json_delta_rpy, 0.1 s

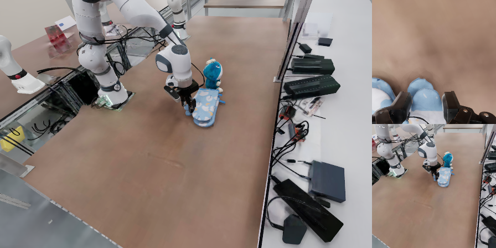R 524 32 46, -3 4 -100, -88 47 4, 44. Camera 879 -595 730, -34 56 -75, 91 41 -11

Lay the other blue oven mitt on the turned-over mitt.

{"arm": {"rotation": {"roll": 0.0, "pitch": 0.2, "yaw": 0.2}, "grip": 0.08}}
